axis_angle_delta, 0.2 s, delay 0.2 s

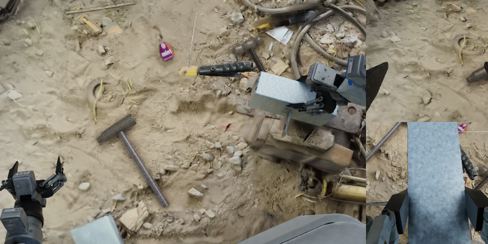R 314 -272 373, 35 44 -83, 78 -63 -1, 54. L 431 332 237, 80 -23 -55, -27 -96 0, 101. Camera 153 61 1332, 20 -8 -98, -39 -92 0

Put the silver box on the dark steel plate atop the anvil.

right position: -1.7 -6.7 -0.6; rotation: -0.02 -0.02 1.00 8.1; gripper: 1.3
